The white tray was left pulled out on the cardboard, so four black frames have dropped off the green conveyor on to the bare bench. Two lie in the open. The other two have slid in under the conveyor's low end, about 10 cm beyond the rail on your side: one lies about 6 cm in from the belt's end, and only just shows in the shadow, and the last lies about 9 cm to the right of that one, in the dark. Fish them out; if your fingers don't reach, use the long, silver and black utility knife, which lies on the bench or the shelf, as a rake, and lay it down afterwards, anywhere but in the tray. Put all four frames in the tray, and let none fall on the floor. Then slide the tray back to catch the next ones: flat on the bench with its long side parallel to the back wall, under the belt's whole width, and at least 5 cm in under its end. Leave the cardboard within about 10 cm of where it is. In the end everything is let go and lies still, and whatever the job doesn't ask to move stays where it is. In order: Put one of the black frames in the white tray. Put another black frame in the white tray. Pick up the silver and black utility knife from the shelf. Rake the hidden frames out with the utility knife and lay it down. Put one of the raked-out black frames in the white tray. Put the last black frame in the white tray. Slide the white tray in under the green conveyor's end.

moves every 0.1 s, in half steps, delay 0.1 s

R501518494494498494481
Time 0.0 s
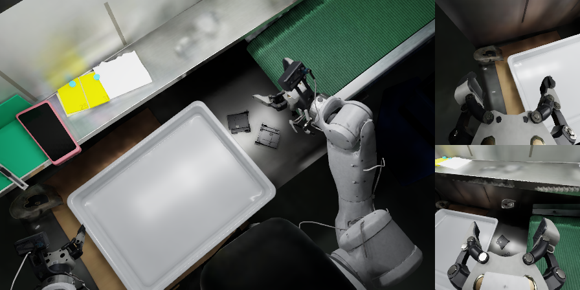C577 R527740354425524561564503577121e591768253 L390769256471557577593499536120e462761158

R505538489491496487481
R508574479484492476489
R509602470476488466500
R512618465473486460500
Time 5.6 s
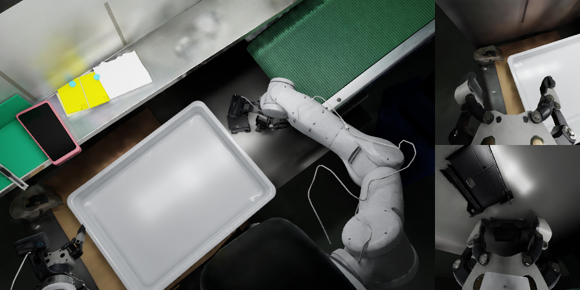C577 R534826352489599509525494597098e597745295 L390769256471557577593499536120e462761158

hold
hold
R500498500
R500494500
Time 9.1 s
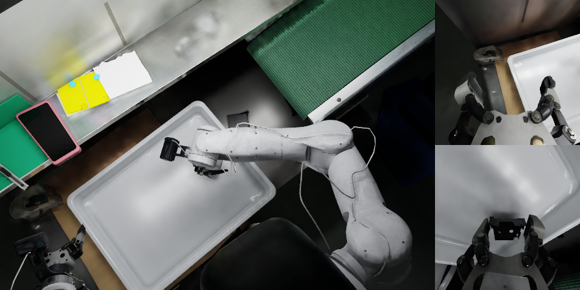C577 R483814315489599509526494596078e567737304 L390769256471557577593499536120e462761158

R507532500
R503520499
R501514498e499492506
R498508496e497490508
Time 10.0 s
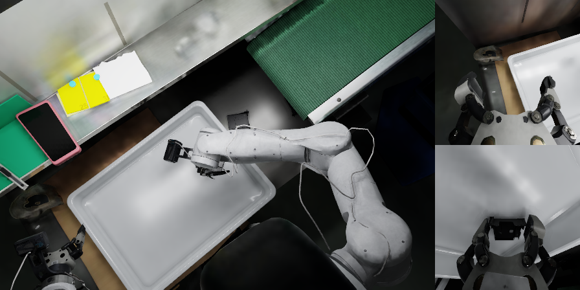C577 R484821315489599509526494596078e567738304 L390769256471557577593499536120e462761158

R497496501499498502524
R497478501499490502520
R493460496501482503505
R499426506499468506500
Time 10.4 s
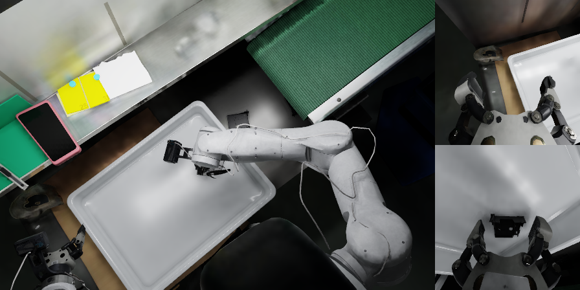C577 R484818314488599508521495598101e568736305 L390769256471557577593499536120e462761158

R509402513496456510500
R540406546498464511500e570440535
R567422563498472511500e587440526
R589450580500484507500
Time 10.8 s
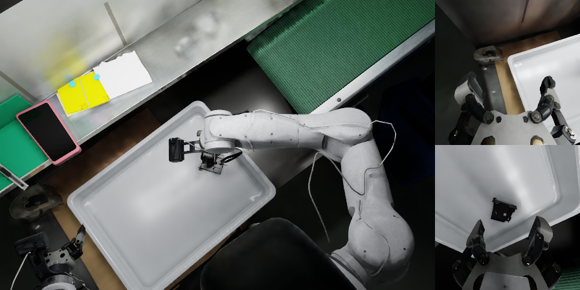C577 R489802319481598500494498600102e578727310 L390769256471557577593499536120e462761158

R594470580500494507500
R594498580499498506500
R594516580497498505500
R585546572
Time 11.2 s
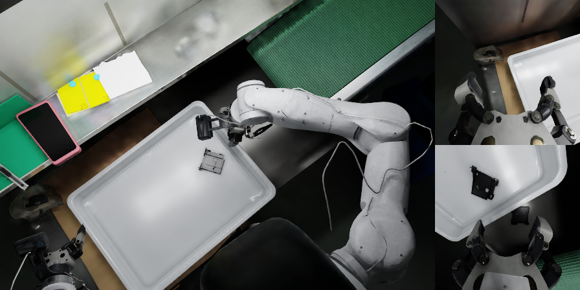C577 R507797334475597498487499599102e594721310 L390769256471557577593499536120e462761158

R573568565499500502500
R549568538
R535558524
R515542510e495524492
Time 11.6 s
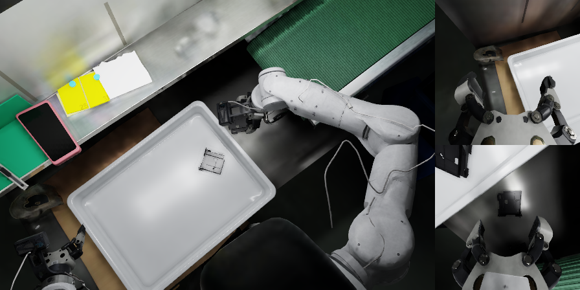C577 R519808346474597498487498599102e599722309 L390769256471557577593499536120e462761158

R508532503e494522494
R501516498
R499506497
R498500496
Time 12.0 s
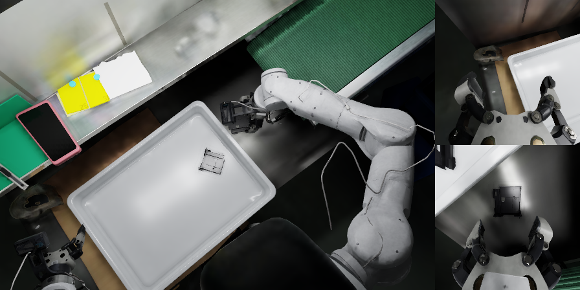C577 R521813348474597498487499599102e598725308 L390769256471557577593499536120e462761158

R498500496
R498500496
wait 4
R498520496
R497538493
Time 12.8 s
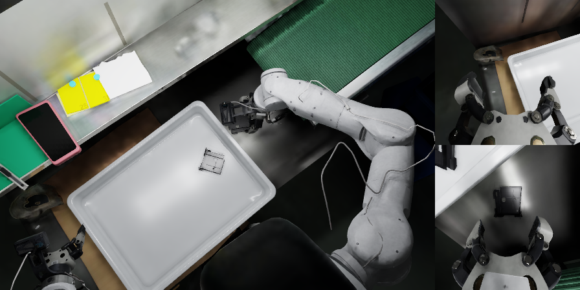C577 R521814347474596497487499599102e598725308 L390769256471557577593499536120e462761158

R501546494
R504544498498502499500
R503534499
R503526499
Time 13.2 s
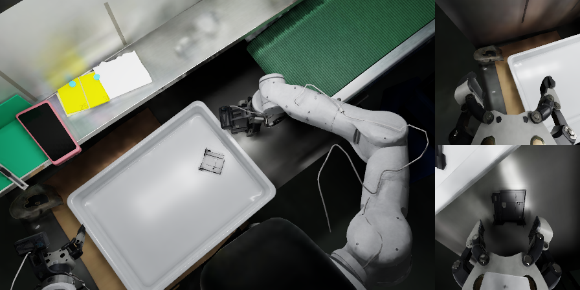C577 R520822347474596497487500599102e596728307 L390769256471557577593499536120e462761158

R503516499
R503512499
R502508501
R503504499
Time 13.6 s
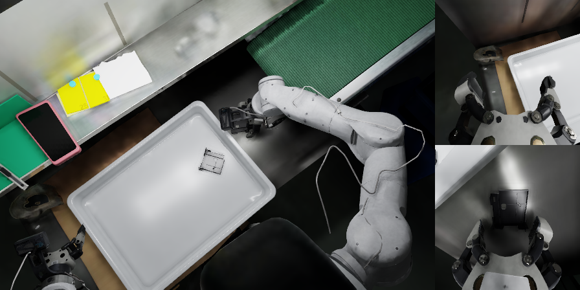C577 R520825346474596497487500599102e594729307 L390769256471557577593499536120e462761158

hold
hold
R503502502
R503502502
hold
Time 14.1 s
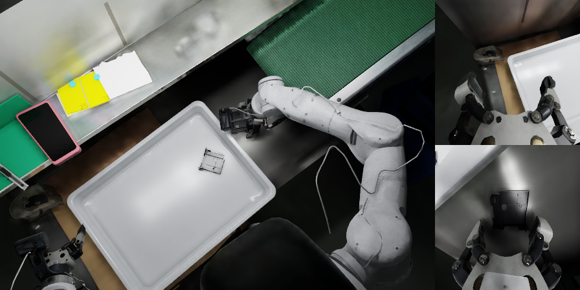C577 R520825346474596497487500599102e594729307 L390769256471557577593499536120e462761158

hold
hold
R502500501500502500460 L500494504500498500460
R500498500500502500460 L500486507502496501460
R514480511500500500460 L499474516502492501460
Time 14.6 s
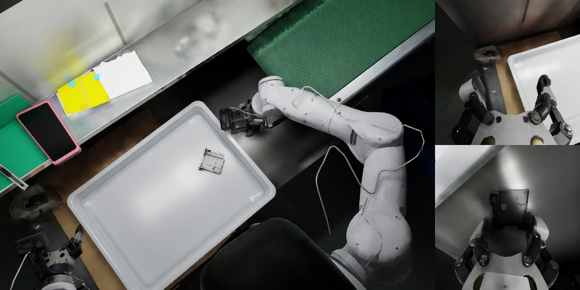C577 R520825346474596497487500599084e595729307 L389768256470557576593499537099e462762159

R527460524500500500460 L499466521502488501470
R526422533502502501460 L498452529505484503482
R515394526502500501460 L498444534505482503493
R486378508 L501436540505480503500
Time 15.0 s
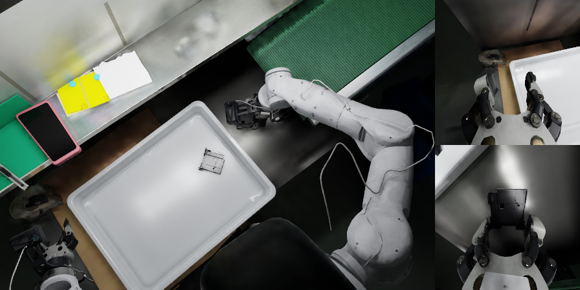C577 R525815350475597496487501599078e599725308 L388761260461556573588500547060e461762165

R463378491502496501490 L500432542507480504500
R427416459502492504490 L500430545507480504500e472494549
R405452441502494504490 L500430542505478503500e465490551
R393492419499492502490e444530507 L500428542506480506500
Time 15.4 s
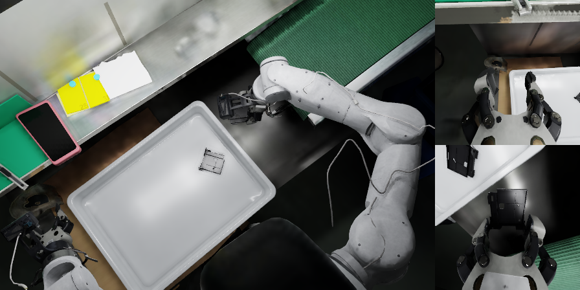C577 R517796346475597497486500599078e599720309 L387749267448553567579500561060e458762175

R391510418499490502490e434540504 L500428545506480506500
R394526413497490501490 L502436542505482503500
R398528415500492500490 L502440542505484503500
R401538417500492500490 L500450533503486502500
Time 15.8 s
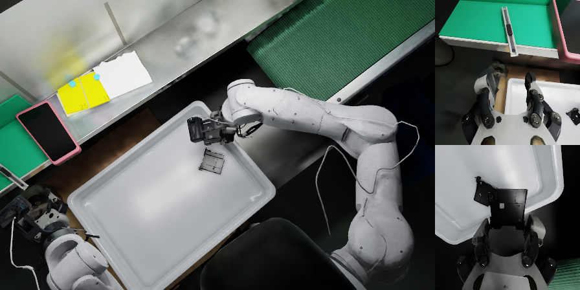C577 R495798330474597495480499598078e586726310 L386736274436549559568500573060e453760187

R403546418498490499490 L502460527503488502500
R413560424498490499490 L500470519502490504500
R420570431499490502490 L501476517502494501500
R446568450498492499490 L500482514500496500500e514492537
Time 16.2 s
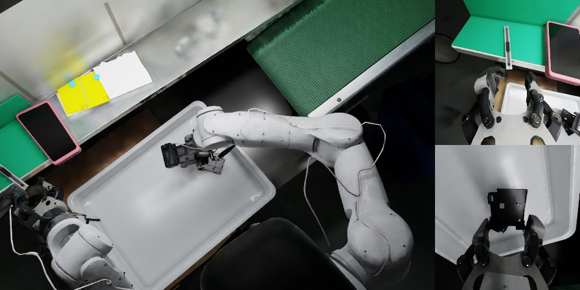C577 R477808315474596494474499597078e570733307 L386728278430547554562500579060e451757196

R467558465498494499490 L500484512500496500500e524494536
R483542482500496500490 L502490508501496498500
R491532487 L500492504
R494520491498496499490 L501494506502498501500
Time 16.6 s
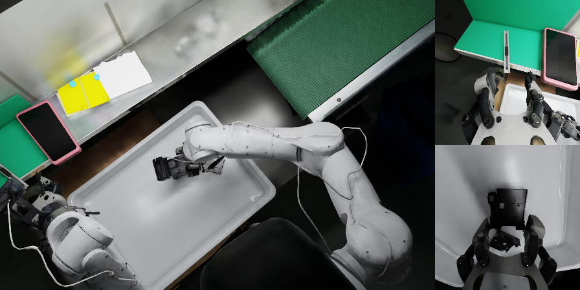C577 R470819309475596493470499595078e561737303 L386726280429547552559500580060e454755202

R495512492 L501494506e529498525
R496506495 L500496504e530500524
R498502496
hold
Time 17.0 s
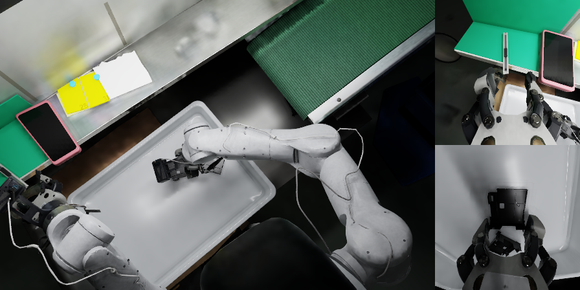C577 R470821309475597492469500595078e560738303 L386725281428546552559500581060e457755205

hold
hold
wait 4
L497504501500498500470
L493508500500498500470
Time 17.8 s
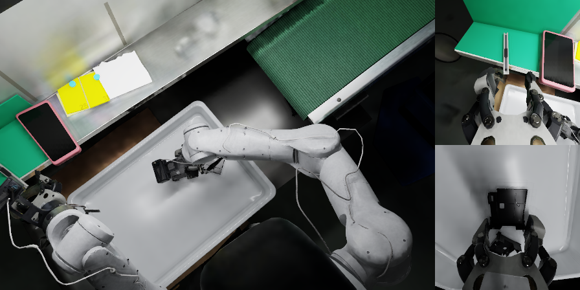C577 R470821308475597492469500595078e560738303 L385725281428546552559500581055e457755205

L494508501500500500482
L494510501e528500515
L492512502e532500517
L496514502
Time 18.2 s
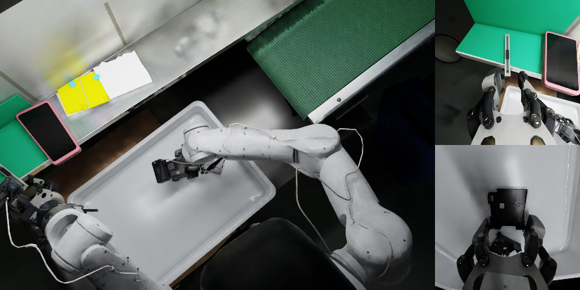C577 R470821308475597492469500595078e560738303 L384726281427545552558501581031e459755206

L493512500
L492512502
L494510501
L494510501e512498507
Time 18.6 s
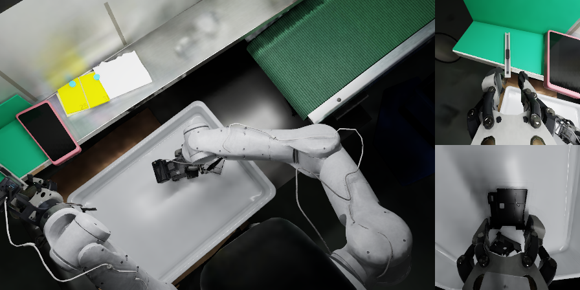C577 R470821308475597492469500595078e560738303 L383728282428546552558500581031e461755207

L492512502e512498507
L493512503
L493510503
L492510505
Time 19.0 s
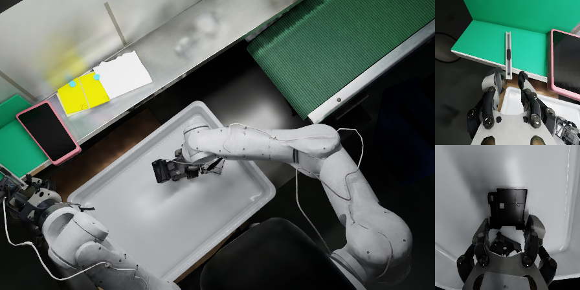C577 R470821308475597492469500595078e560738303 L381729282428546551558500581031e463755208

L493508503
L493508503
L492510505
L493508503
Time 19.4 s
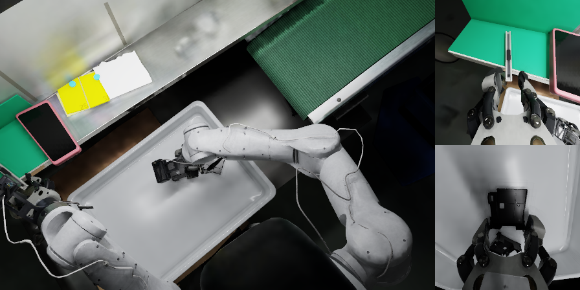C577 R470821308475597492469500595078e560738303 L380731283428546552558500581031e462755208

L494508501
L494506501
L497504501
hold
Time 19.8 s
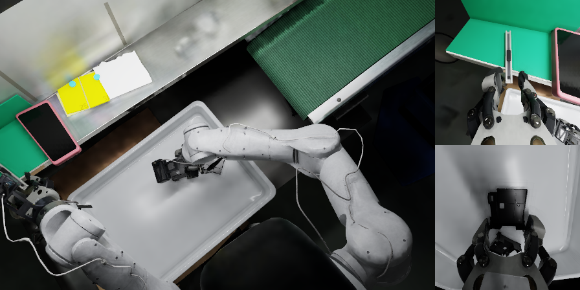C577 R470821308475597492469500595078e560738303 L379732284428546552558500581031e462755207

hold
hold
L498502499500498500468
L497502498500498500468
L498500499498500499481
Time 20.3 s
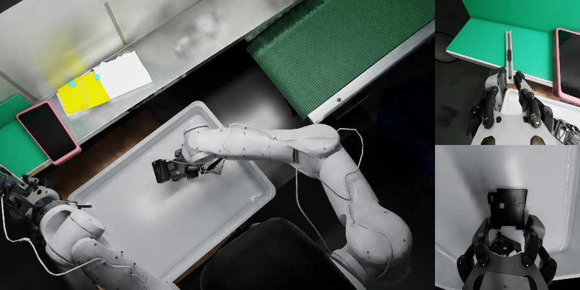C577 R470821308475597492469500595078e560738303 L378732284428546551558500582017e462755207

L500500500498500499485
L500502500500500500485
L500502500500500500485
hold
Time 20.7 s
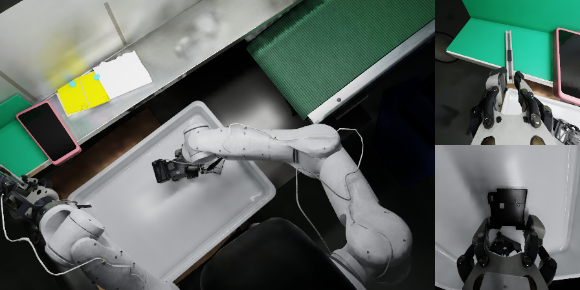C577 R470821308475597492469500595078e560738303 L378732283428546551558500582016e462755208

hold
L501496498
L501492498
L505486496
L506480494
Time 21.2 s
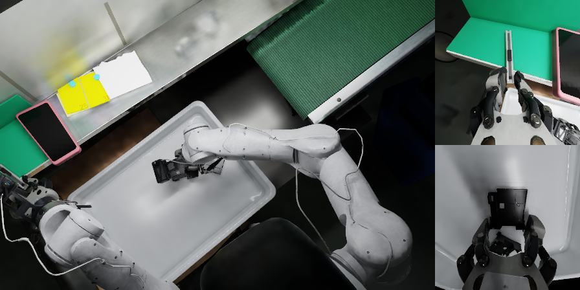C577 R470821308475597492469500595078e560738303 L379732283428547551558500582016e462755208

L508478495
L509482494
L507488497
L503494499
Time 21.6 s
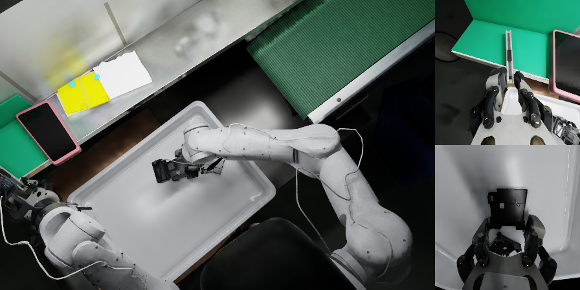C577 R470821308475597492469500595078e560738303 L380729282428547551558500582016e461755208

hold
hold
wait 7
R500498500500500500525 L508498484502506504490
R500496500500500500525 L517498466505512508490
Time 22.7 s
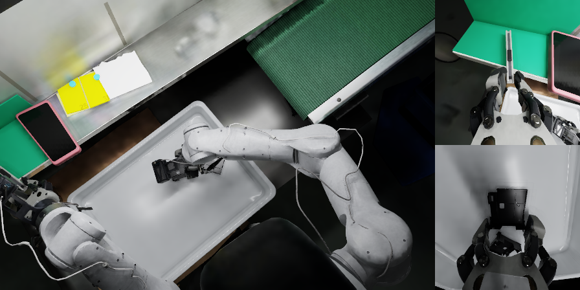C577 R470821308475597492469500595079e561738303 L381728282428546552559500581016e462755207

R511478505498500511520 L530502429510522511490
R521462508493498522500 L542504406512532515490
R551436509487496536500 L557518394514540516490
R572416498482490548500 L572532396515546514490
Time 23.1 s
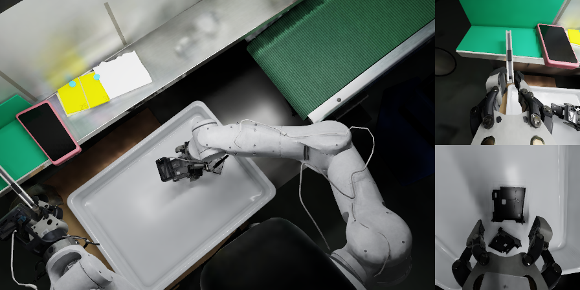C577 R472815308464592487467500594101e570736304 L390727270438534571575500566016e469762190

R590408492480486554500 L583556420511550509490
R595410484479486553500 L589574445508552505490
R601414478475484551500 L592588482503552502490
R600416475474482550500e614462461 L587594507498550499490
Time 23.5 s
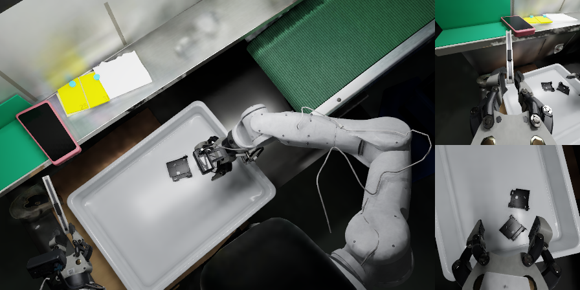C577 R487795304434567467456500590101e601730304 L409736258469521593595501531016e483764163

R584438482479488537500 L590590530499548497490
R566456485483492527500 L588588541498546499490e469488452
R543468487488492519500 L590586545497548498490e443490455
R531482496491496511500 L592590541496550500490
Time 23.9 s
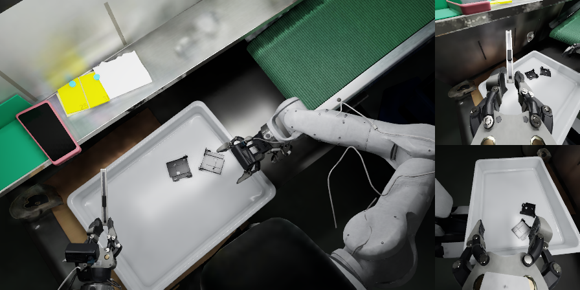C577 R502782298423542452447499585101e616724298 L428753264504520598600501496016e482761153

R516492501497498505500 L593584540498552499490
R510502504 L595578541498552499490e399490491
R502500504e500484507 L596578539498554499490e358474489
R502500504e499484509 L599582534496558500490
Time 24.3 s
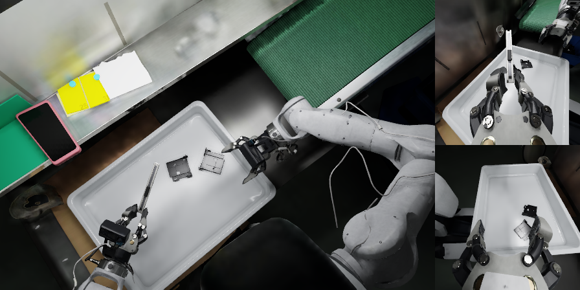C577 R505780298422537449445500584101e618723297 L448769273540520590591501459016e466759151

R501500506 L597582530496558502490
R501498506 L597574530498558503490e363456584
L576562522496548502490e393458589
L553550517497538505490
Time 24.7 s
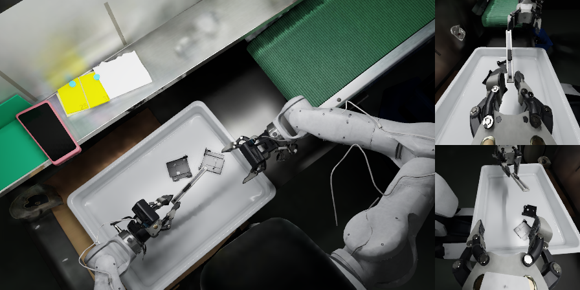C577 R505780298422538449445499584101e618722298 L469783279572520567568501426015e440753161

L535532512498524503490
L523520512499516502490
Re499488506 L510510506499508502490e481486526
Re499488506 L502504504
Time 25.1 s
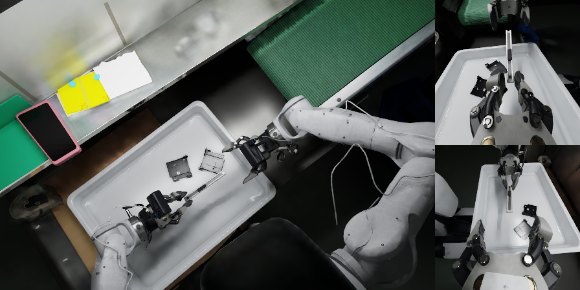C577 R505780298422538450445500584101e618721298 L477789281582521553554501416015e432749172

L494502501
L494500501
L494500501
L494500501
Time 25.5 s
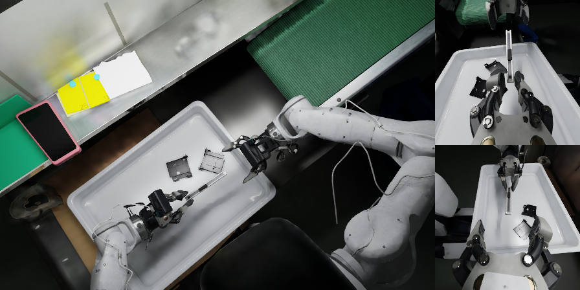C577 R505780298422538450445499584101e618720299 L477790281582522552554501416015e431749173

hold
hold
hold
hold
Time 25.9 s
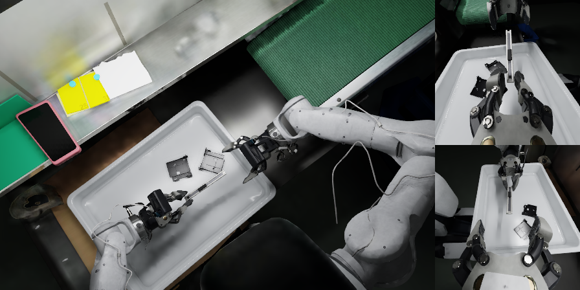C577 R505780298422538449445499584101e618720299 L476790281582522553554501416015e431748173

R485506490500500500460
R469512481497500501460
R462512474497498501460
R465514476500500500463
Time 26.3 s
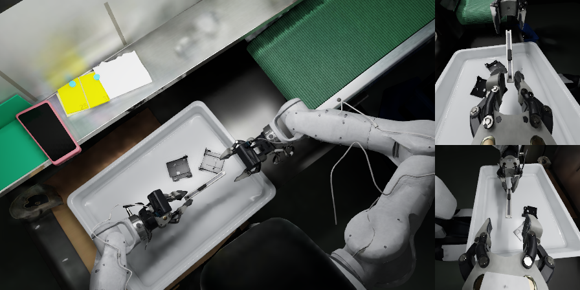C577 R501781296422537450446500584063e616722300 L476790281582522553554501416015e431748173

R474510481500500500475
R481508481497498501489
R490504489
R496504495
